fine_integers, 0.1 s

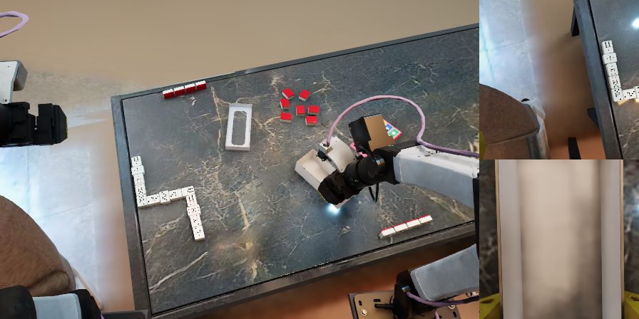R 284 -224 33, 33 24 -91, 59 -81 0, 58. L 270 358 308, 47 2 -88, 2 -100 -1, 94. Camera -124 33 792, 54 -4 -84, -8 -100 0
28399,-22361,3312,-28086,-9191,-5950,5776,26987,35760,30779,-30336,-314,-7586,9440

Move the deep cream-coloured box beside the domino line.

28359,-22249,3793,-28076,-9151,-5993,5540,26984,35760,30782,-30336,-314,-7586,9440
